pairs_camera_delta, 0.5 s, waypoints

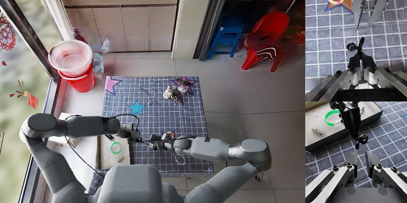R -42 263 1223, -66 9 74, 41 -78 46, 17. L -94 262 1233, 40 45 79, 0 87 -50, 3. Camera 1291, 2 -50 -87

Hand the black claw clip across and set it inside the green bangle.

R: position x=+59 y=+12 z=-37 rotation rx=+0.0 ry=-0.1 rz=-0.2 grip=+1 | L: position x=-67 y=+10 z=-6 rotation rx=+0.1 ry=+0.6 rz=+1.2 grip=-3
